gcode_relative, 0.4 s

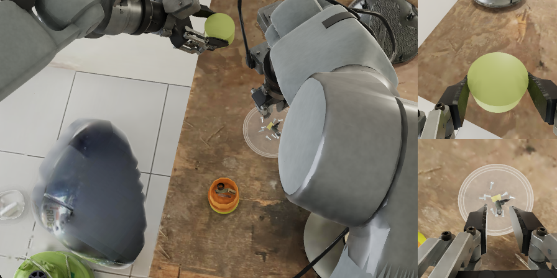R 576 -227 67, 1 0 -100, 58 -81 1, 26. L 708 -114 107, 31 -70 -64, -92 -40 0, 55. Camera 202 -161 960, 33 4 -94, 13 -99 0

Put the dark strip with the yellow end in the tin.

T1 G91 G1 X0.2 Y1.6 Z-2.8 A0.1 B0.0 C0.6 S27.6
T2 G91 G1 X0.0 Y0.0 Z0.0 A0.0 B0.0 C0.0 S43.3
